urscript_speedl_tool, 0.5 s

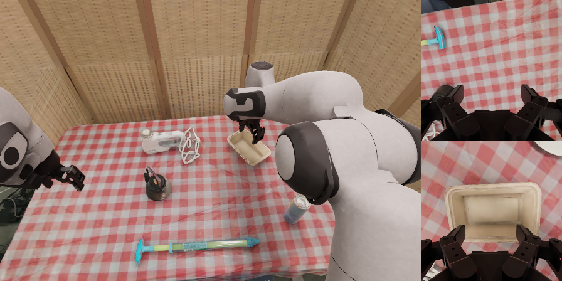R 158 725 641, 0 100 -1, 56 0 -83, 75. L -409 582 324, 0 100 0, -99 0 10, 85. Camera 834, 0 76 65, 100 0 0

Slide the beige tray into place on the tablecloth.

speedl(in_tool([0.001, 0.000, 0.001, 0.00, 0.00, 0.00]), a=5) # right
rq_move(30) # right
speedl(in_tool([0.000, 0.000, 0.000, 0.00, 0.00, 0.00]), a=5) # left
rq_move(1) # left
